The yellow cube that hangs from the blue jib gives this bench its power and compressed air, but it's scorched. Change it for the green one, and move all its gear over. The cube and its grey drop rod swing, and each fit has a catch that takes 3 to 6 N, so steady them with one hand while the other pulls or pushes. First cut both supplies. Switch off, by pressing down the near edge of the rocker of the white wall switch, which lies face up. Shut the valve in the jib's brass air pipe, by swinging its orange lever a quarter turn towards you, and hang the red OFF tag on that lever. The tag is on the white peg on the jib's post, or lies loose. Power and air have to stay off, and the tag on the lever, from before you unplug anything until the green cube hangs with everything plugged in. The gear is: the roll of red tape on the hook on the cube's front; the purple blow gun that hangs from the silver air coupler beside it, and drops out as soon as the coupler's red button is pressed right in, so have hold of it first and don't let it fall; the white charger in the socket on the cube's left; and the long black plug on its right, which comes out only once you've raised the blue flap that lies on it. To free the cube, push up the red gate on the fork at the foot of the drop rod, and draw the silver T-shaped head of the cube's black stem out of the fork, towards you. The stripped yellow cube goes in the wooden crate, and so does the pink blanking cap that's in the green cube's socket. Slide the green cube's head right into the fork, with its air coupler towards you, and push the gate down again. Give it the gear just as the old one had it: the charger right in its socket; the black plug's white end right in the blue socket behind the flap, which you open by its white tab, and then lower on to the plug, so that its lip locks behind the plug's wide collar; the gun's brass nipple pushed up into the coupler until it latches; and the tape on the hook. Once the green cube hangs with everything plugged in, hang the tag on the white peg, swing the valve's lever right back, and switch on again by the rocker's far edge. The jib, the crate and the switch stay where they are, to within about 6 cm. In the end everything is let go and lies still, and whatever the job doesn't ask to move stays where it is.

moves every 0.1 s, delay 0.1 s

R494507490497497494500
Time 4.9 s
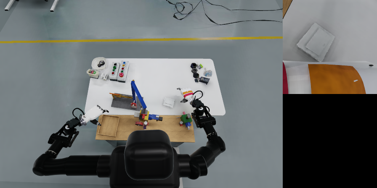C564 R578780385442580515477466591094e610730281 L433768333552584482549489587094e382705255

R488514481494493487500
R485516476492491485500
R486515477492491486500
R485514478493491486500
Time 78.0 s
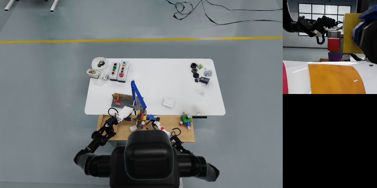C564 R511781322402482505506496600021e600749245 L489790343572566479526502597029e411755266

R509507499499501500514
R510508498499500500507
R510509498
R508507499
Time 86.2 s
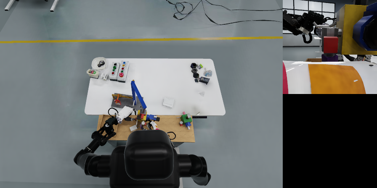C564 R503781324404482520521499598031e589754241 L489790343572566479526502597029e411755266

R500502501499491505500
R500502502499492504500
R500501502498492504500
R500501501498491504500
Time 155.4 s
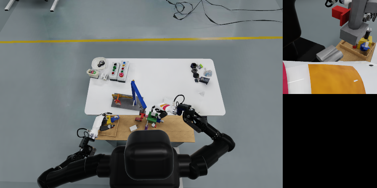C564 R521752333422542453448500586020e615718283 L451759328595521524476498597077e386718239

L511499500500502497500e508518490
L513501502500503497500e511523490
L513504502499502496500
L513503503500503497500
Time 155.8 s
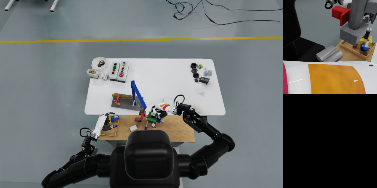C564 R521752333422542453448500586020e615718283 L457759327597517520480501598077e389725236

L513503504501504497500
L513502504501504497500e509518501
L513502504501503497500e509518501
L509501503500502497500
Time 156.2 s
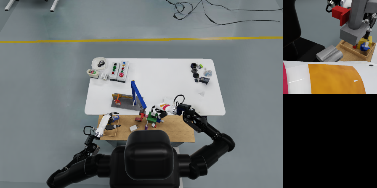C564 R521752333422542453448500586020e615718283 L462761328598513515485501599077e391731237

L509501503500503498500
L512503503500503498500
L514503504500503497500
L514502504500504497500
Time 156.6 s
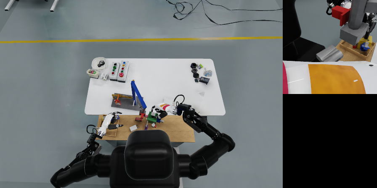C564 R521752333422542453448500586020e615718283 L468762329599509510490502599078e394736240

L513502504501504497500
L513502504501504497500
L513503504500504497500
L510501503500502498500
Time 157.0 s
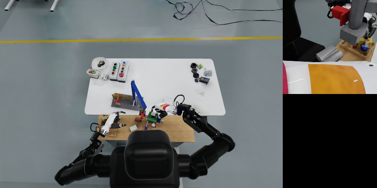C564 R521752333422542453448500586020e615718283 L473763330600505503497502600078e396741243

L510501503500502497500
L512503503500503497500
L513503504500504497500
L514502503500504497500
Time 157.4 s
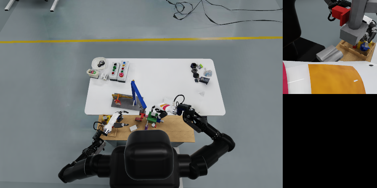C564 R521752333422542453448500586020e615718283 L478764331600502499501502600078e399744246

L514502504500504497500
L514503504501504497500
L513503504501503497500
L510502503500502498500
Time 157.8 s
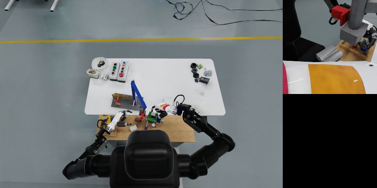C564 R521752333422542453448500586020e615718283 L484766332600498493507502600078e402748249

L510501502500503498500
L513503502500504497500
L514503503500504497500
L514502504500504497500
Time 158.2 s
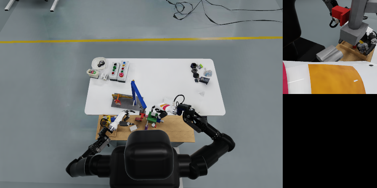C564 R521752333422542453448500586020e615718283 L489767333599494488512502599078e405751253

L514502504500504497500
L514503504500503497500
L514503503500503497500
L510502502500503497500
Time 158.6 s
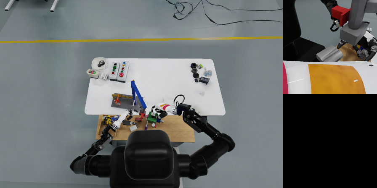C564 R521752333422542453448500586020e615718283 L494768334598490483517501598078e408754257

L510501503500503498500
L513503503500504498500
L515503503500504497500
L514503504500504497500
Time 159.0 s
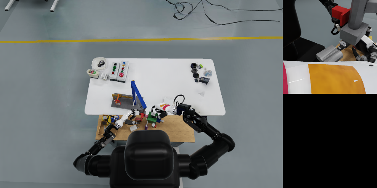C564 R521752333422542453448500586020e615718283 L499770335597487478523501597078e412756260

L514502503500504497500
L514502503500503497500
L515502503499504496500
L511502503499503497500
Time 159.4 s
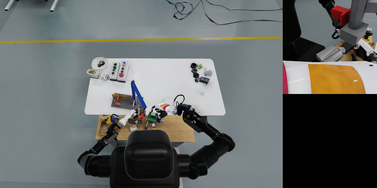C564 R521752333422542453448500586020e615718283 L505771336594482472528500596078e416758264

L510499501
L510498497
L510498497
L509498497
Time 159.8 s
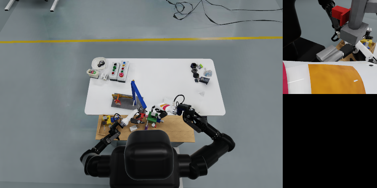C564 R521752333422542453448500586020e615718283 L509770336594482471529500596078e419759266

L508498497
L507498497
L507499498
L506499498
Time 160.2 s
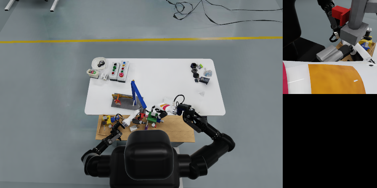C564 R521752333422542453448500586020e615718283 L511770335594482471529500596078e420760266

L506499498
L505499498
L504499498
L503500499
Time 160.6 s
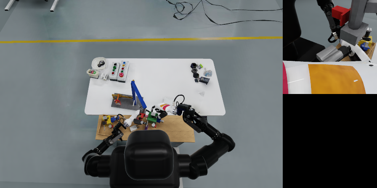C564 R521752333422542453448500586020e615718283 L514769334594481471529500596078e421761266

L503500499
L504500499
L504500498
L504499498
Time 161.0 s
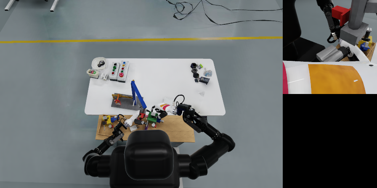C564 R521752333422542453448500586020e615718283 L515769334594482471529500596078e422761266

L504499499
L504499499
L504499498
L504499498
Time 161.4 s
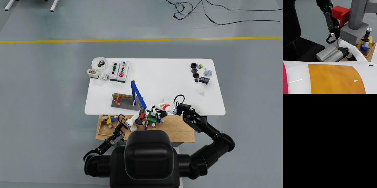C564 R521752333422542453448500586020e615718283 L517769333594482471529500596078e423761266

L504500499
L502500499
L501500500500500500468
L500500500500500500468
